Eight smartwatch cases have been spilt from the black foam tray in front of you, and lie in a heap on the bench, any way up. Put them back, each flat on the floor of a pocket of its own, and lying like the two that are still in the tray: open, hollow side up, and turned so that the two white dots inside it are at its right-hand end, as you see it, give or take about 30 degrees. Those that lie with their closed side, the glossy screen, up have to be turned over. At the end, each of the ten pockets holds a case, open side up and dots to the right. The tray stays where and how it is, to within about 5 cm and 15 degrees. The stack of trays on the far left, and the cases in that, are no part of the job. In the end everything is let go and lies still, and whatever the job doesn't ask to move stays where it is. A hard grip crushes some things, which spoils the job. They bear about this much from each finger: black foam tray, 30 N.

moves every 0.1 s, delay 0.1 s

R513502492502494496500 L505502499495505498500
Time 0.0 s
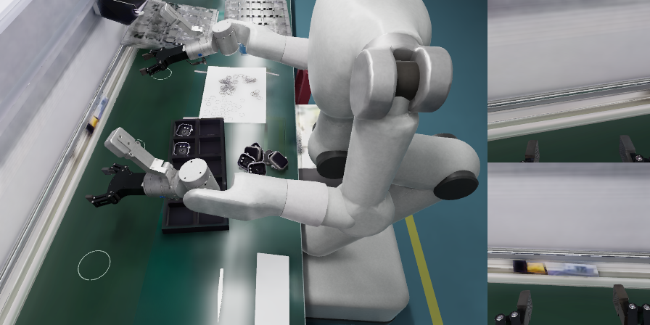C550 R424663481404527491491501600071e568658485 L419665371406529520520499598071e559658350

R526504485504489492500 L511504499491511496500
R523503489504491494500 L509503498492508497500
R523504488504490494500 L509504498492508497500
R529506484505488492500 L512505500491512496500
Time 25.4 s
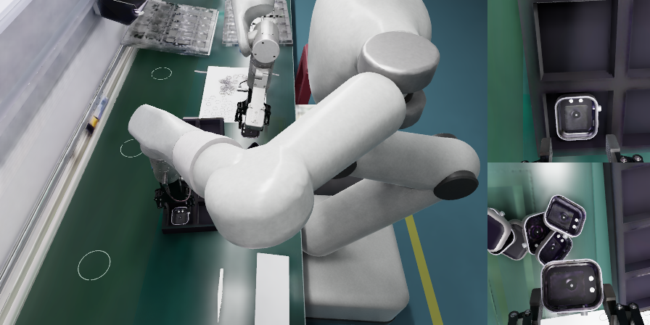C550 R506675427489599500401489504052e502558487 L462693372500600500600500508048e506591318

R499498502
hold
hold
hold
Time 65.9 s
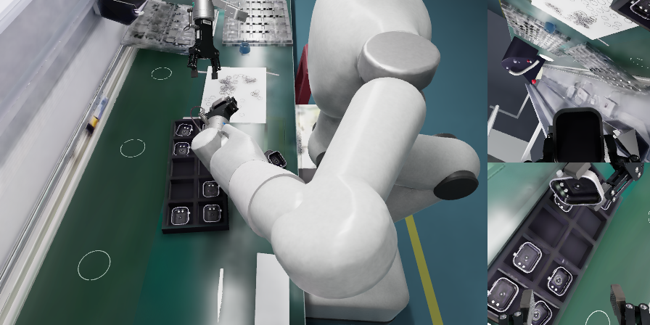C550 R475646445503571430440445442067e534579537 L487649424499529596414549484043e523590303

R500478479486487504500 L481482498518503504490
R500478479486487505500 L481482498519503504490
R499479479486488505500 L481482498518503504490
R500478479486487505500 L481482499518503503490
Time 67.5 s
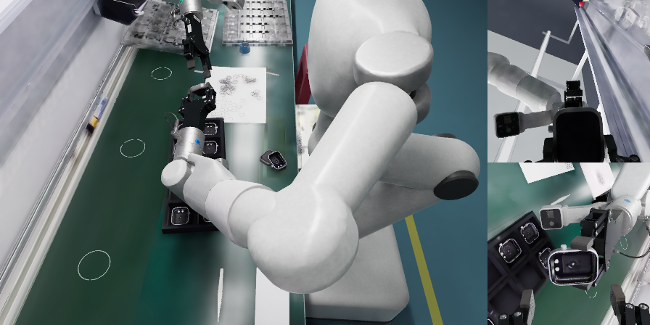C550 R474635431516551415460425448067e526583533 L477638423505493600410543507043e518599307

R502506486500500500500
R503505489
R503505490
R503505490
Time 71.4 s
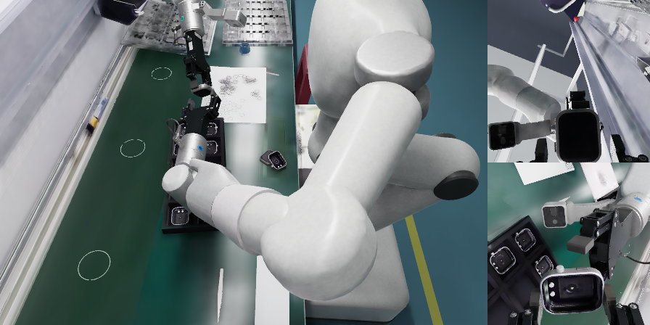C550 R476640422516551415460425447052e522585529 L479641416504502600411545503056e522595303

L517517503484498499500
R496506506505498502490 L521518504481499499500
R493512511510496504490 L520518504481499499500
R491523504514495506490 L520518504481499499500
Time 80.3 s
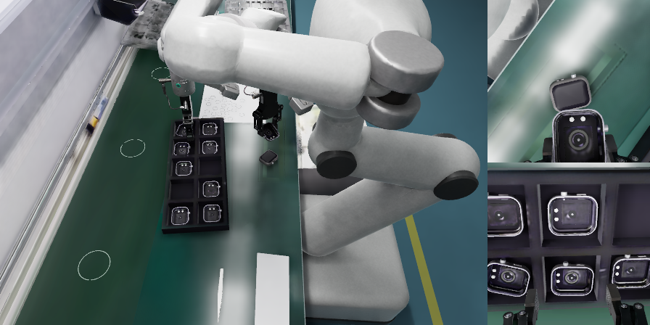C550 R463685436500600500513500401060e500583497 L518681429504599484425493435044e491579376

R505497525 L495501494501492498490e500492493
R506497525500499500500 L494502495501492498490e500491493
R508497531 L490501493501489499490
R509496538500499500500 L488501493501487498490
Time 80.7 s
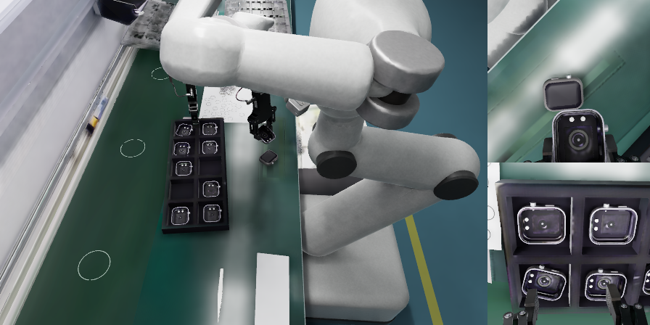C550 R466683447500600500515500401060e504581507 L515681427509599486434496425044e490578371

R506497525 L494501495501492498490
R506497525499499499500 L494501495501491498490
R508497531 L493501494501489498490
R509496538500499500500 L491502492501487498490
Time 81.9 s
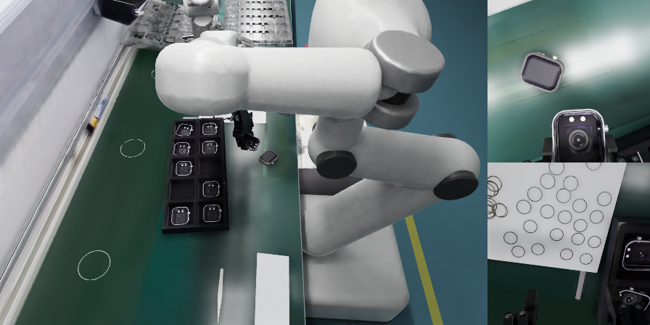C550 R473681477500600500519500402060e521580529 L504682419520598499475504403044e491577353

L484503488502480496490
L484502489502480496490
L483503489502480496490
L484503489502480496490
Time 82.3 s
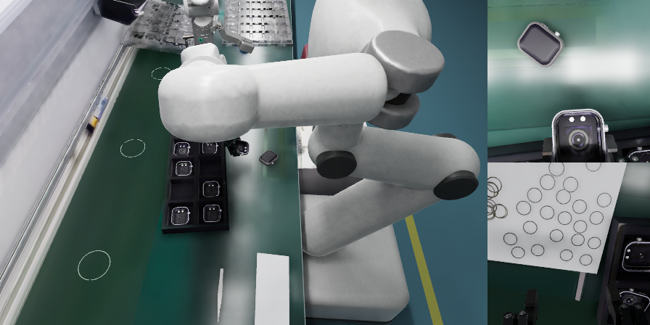C550 R473681477501600500520500402060e521580529 L497683415524597508503508400044e493579343

L484503488502480496490
L484503488502480496490
L483503488502480496490
L483503488502480497490
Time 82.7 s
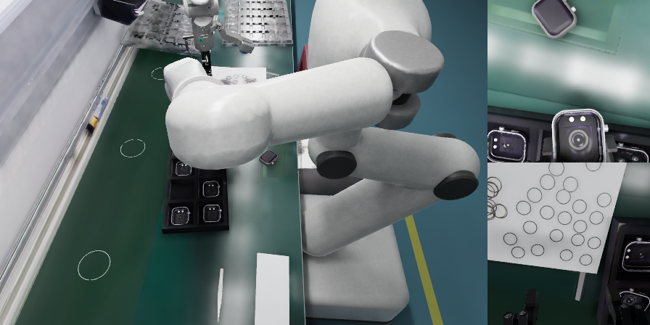C550 R473681476501600500519499402060e521580529 L490683410526595518532510406044e496581334

L483503489502480497490
L484503489502480496490
L483503488502480496490
L483503488503480496490
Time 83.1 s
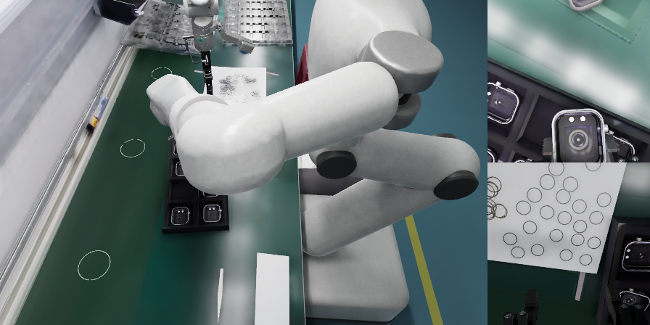C550 R473681476501600500520499402060e521580529 L482684405523593528557510419044e499583327

L483502489503480496490
L483503489502480496490
L483503489502480497490e510512484
L483503489502480497490e511512484
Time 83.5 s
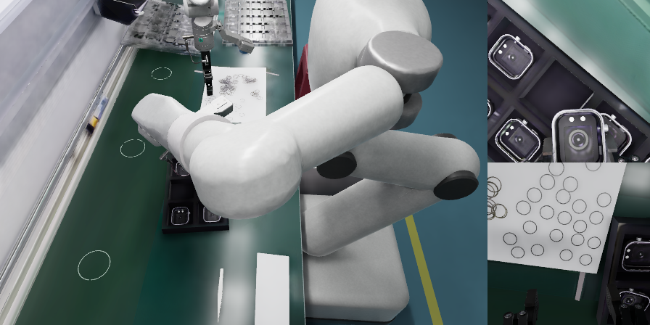C550 R473681476501600500520499402060e521580529 L476684401519591536576510436044e503585322

L484502490503480496490
L483502489502481496490
L483503488502481496490
L484505490502480496490
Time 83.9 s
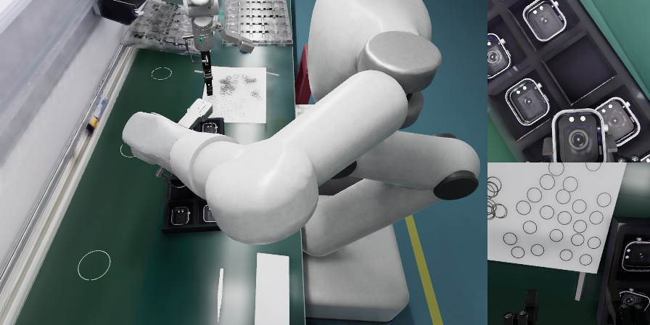C550 R473681476501600500520499402060e521580529 L469685397512589544591507460044e507588316

L485508490502480496490
L488510491502482497490
L491511493502485497490
L494511495501488497490
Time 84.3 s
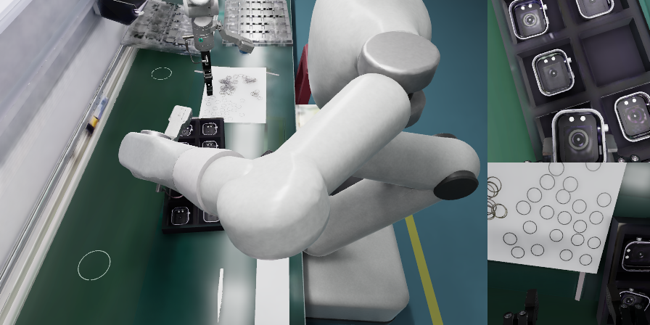C550 R473681476501600500520499402060e521580529 L462688393503587549599504488044e510591313

L497507497500493499490
L499505498501495499490e504508497
L499505499501494498490e504509497
Re499495499 L498508498501493498490
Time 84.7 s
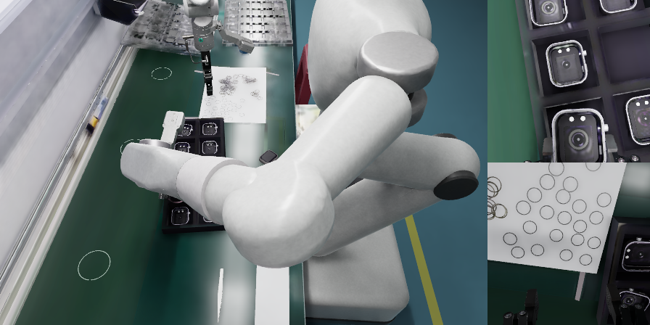C550 R473681476501600500520499402060e521580529 L460690392500587550600503496044e511593312

Re499495499 L497507499501493498490
R499499501 L497507497501493498490
L498506498501494499490
L500504499500496499490
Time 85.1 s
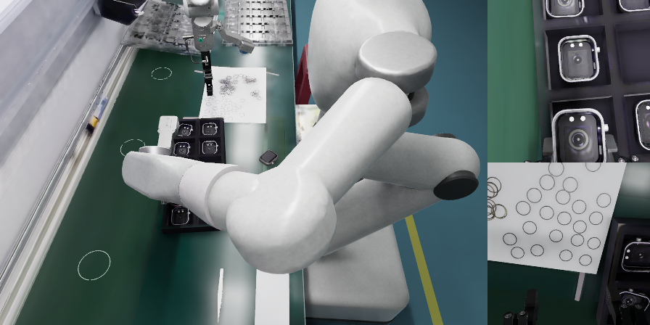C550 R473681476501600500520499402060e521579528 L458693390496586551600501507044e512595312

L502502500
L502500502
L502501502
L502501501
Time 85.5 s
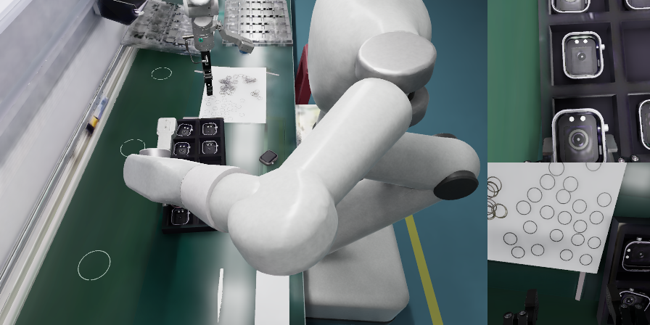C550 R473681477501600500519500402060e521579528 L458693390495586550600500508044e512596311

L502501501
hold
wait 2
L503505503
L506511506500501500490
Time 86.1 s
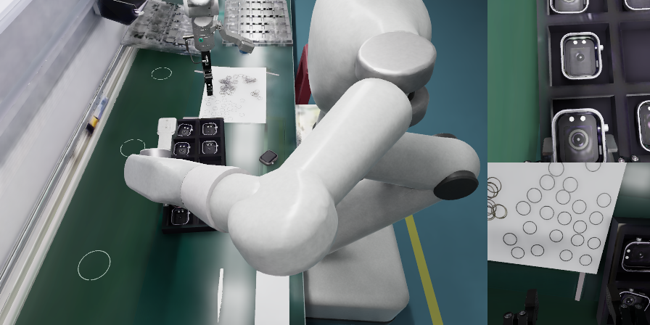C550 R473681476501600500519499402060e521579528 L459694391495586550600500509044e512596312

L506513505
L503512502
L500509499
L501506499
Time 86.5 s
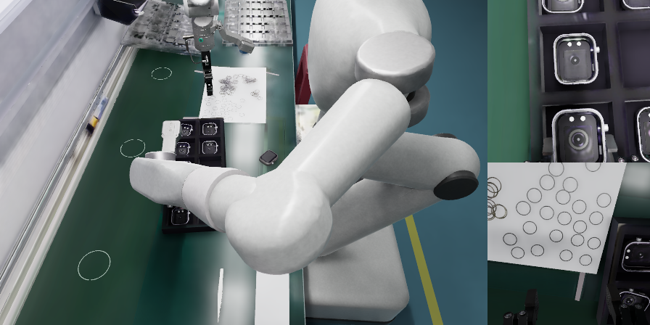C550 R473681476501600500519499402060e521579528 L460698392496586551600500508044e511598313

L500503499500500500514
hold
hold
L500501500500500500493
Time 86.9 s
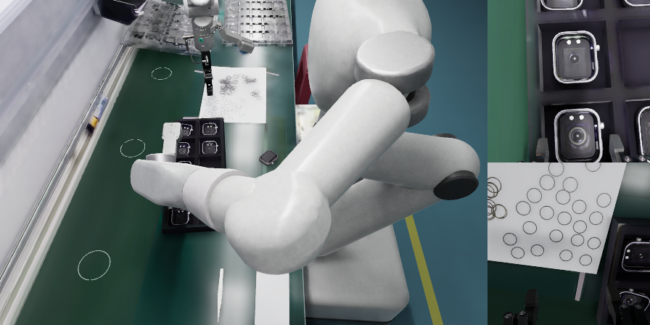C550 R473681476501600500519499402060e521579528 L460698392496586551600500508056e511598313

L500501500500500500491
L500501500500500500494
hold
hold
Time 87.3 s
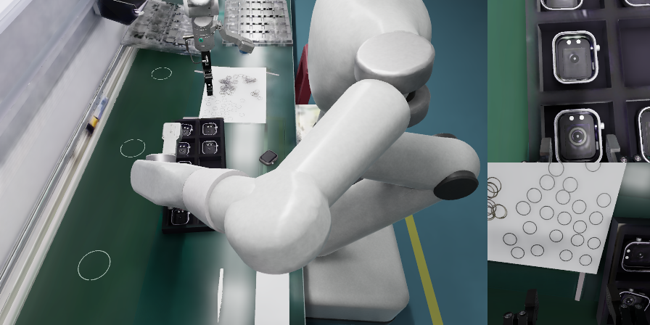C550 R473681476501600500519499402060e521579528 L460699392496586551600500508048e511598313

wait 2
L500492500
L500484500
L498481500
L498483500
L499490500
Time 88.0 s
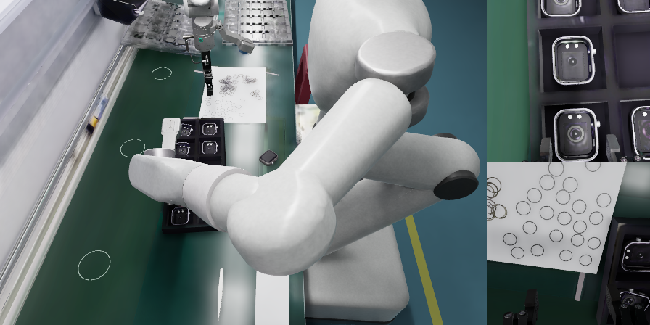C550 R473681476501600500519499402060e521579528 L461694392497586551600499508048e512597312

L499495500
L499498500
L499498500
hold
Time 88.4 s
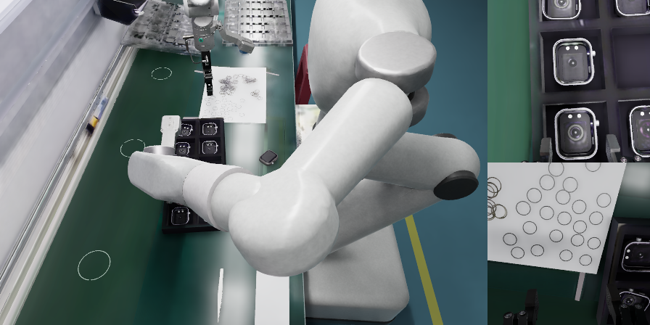C550 R473681476501600500519499402060e521579528 L461693392496586551600500508048e512596311

hold
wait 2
R510503489500505499506
R520506479500511498506
R522507478500510498500
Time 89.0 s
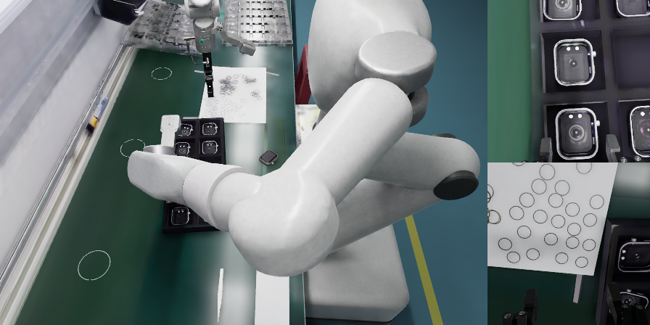C550 R477681472501600499511499401064e520579528 L461692392496586551600500508048e512596311

R523508479499511498500
R526508476499513497500
R524508478500511497500
R523507477500510498500
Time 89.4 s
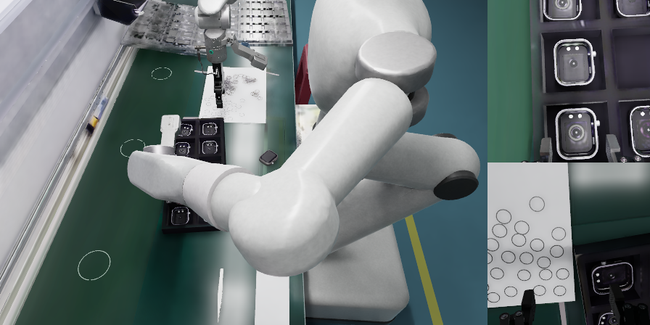C550 R486684464504600498494498400065e518580526 L461692392496586551600500508048e512596311

R525508475499512497500
R523507477499510497500
R523507478499511497500
R525508475499513497500
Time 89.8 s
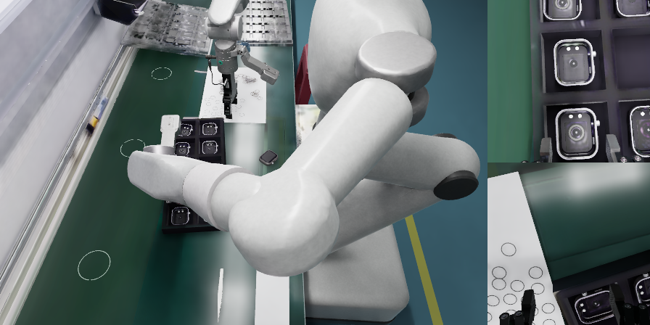C550 R494687455506600496476498403065e515583523 L461692392496586551600500508048e512596311

R524507477499511497500
R524507476499510497500e489506488
R525508474499512498500e488507486
R523507478500510498500
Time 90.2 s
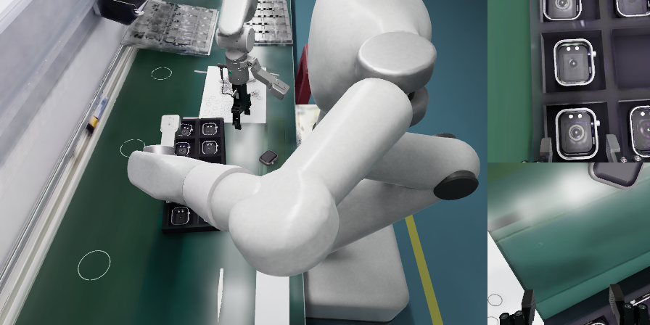C550 R503690445507600494458497409065e512586519 L461692392496586551600500508048e512596311

R525508478499510497500
R524507476499512497500
R524507477499510497500
R515504485499505498500
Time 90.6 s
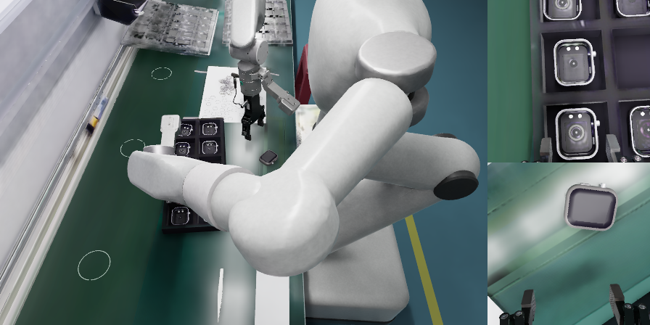C550 R511692438509599492446498416065e509590515 L461692392496586551600500508048e512596311

R513503489499504498500
R511503488499506499500
R513503488499505498500
R511503490500504498500
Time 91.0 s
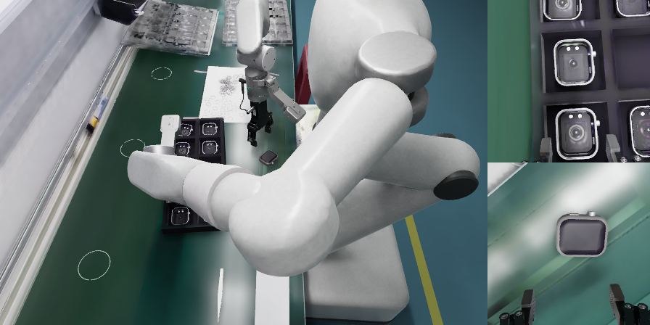C550 R515694433510599491439499421065e507594512 L461692392496586551600500508048e512596311

R508502492500504499500
R507502492499503499500
R507502493499503499500
R507502494
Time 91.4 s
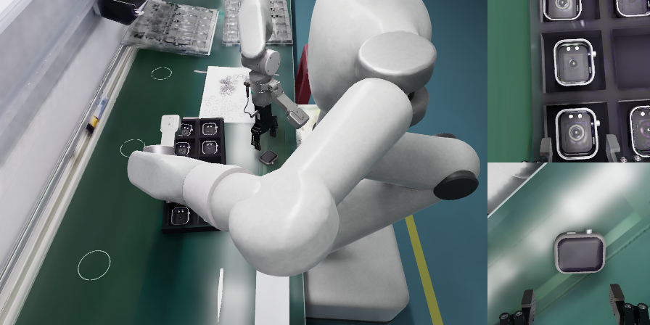C550 R518694430510599490435499424065e506597510 L461692392496586551600500508048e512596311

R507501493500502499500
R505500495
R503500497
hold
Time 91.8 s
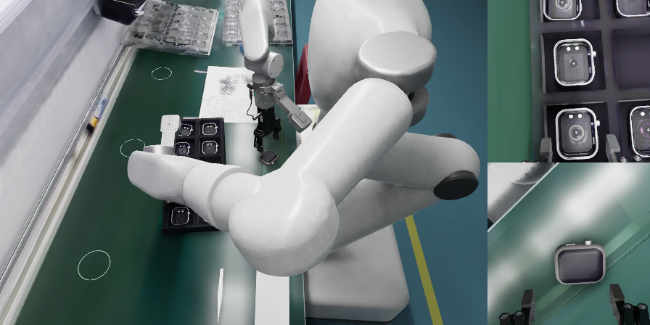C550 R520695429511599490433500425065e506600508 L461692392496586551600500508048e512596311

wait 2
R500511493500501499500
R498521487
R500524490
R503521495
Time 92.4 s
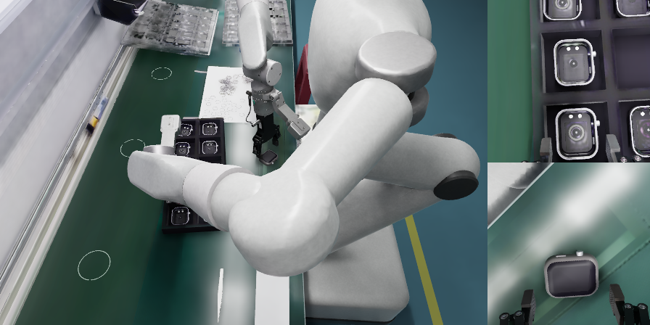C550 R519701425511599489433500426065e505603506 L461692392496586551600500508048e512596311

R503516499
R502512500
R501506500501500500472
R501503500501500500472
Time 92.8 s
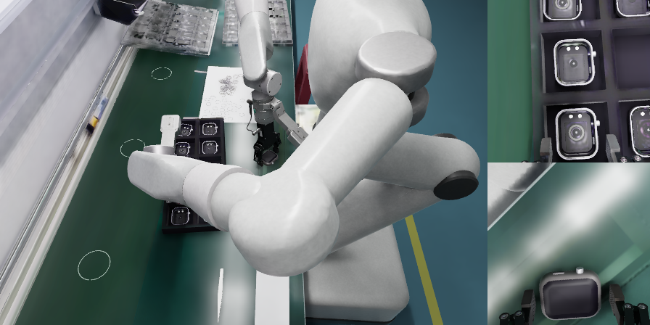C550 R520705424512599490433500426057e505606504 L461692392496586551600500508048e512596311

R500501501501500500481
R500501502501501499486
R499501502500501500486
R499501501500500500486
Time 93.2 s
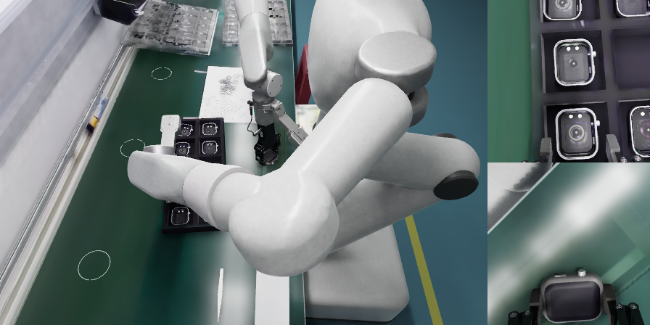C550 R521705424512599490433501426053e505606503 L461692392496586551600500508048e512596311

R497486502499500500490
R495472504497499500490
R481465507490498504490
R471466511484497506490
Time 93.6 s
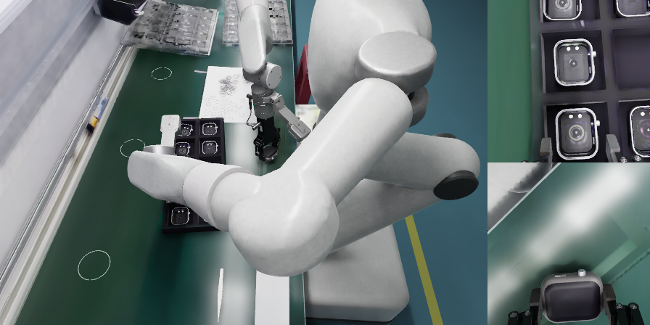C550 R519697425511598484435495424053e508601510 L461692392496586551600500508048e512596311

R466469515482498506490
R466471516482498506490
R478483511489500504490
R490494507497502502490e512500511
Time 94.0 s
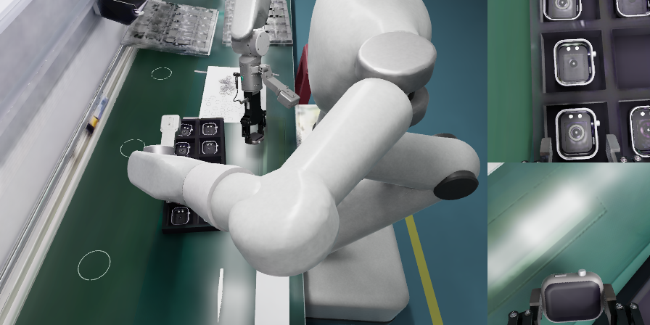C550 R509688429507593464439475425053e517595525 L461692392496586551600500508048e512596311

R499498500
hold
hold
hold
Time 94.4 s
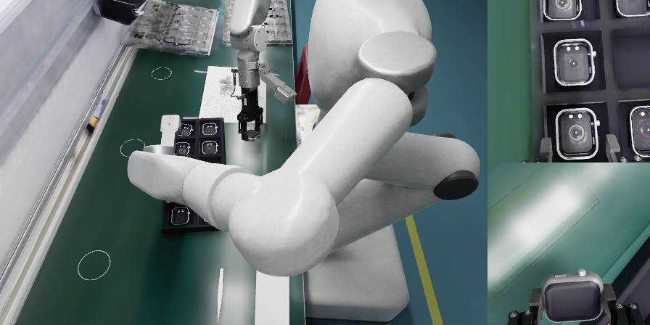C550 R507687430505592462438473426053e521595528 L461692392496586551600500508048e512596311

hold
R494490499493498502490
R488481498486497503490
R482478500483498505490
R480478500483498505490
R482479501484498505490 L504487505507500498511
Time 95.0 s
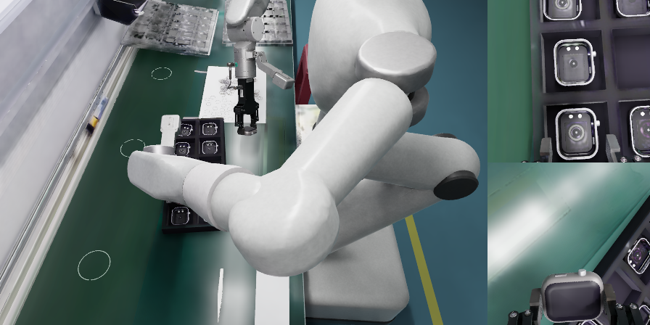C550 R503678427504581442445454431053e529593534 L461692392496586551600500508048e513595310

R482479500484498505490 L508474510514500497511
R483479500483497505490 L509470511517500497508
R482479501483497505490 L511471511518500496500
R483480501484498504490 L511471511518499495500
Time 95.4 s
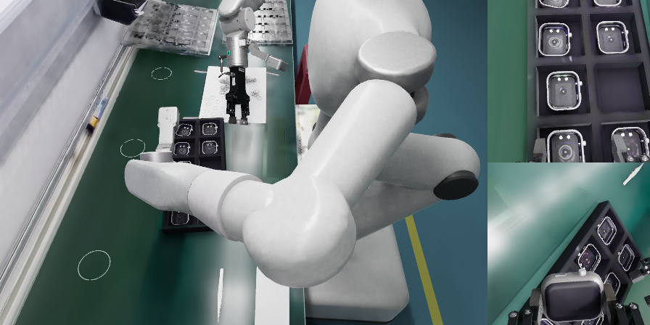C550 R496668426503565424452434442053e535593538 L464680397500572569600493506059e517595307

R483480500484498504490 L511471511517499495500
R484480500484497505490 L512471511517500496500
R484480500484497505490 L511471511517500496500
R484480499483497504490 L511472510517500496500
